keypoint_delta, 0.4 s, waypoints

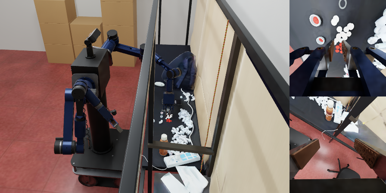R -143 953 1073, 55 84 -6, 38 -31 -87, 75. L 178 1229 1548, -2 98 -19, 100 0 -9, 18. Camera 1264, 0 56 83, 100 0 0

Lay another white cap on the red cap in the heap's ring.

R500500500500500500500500500 L497507498504501499496501500
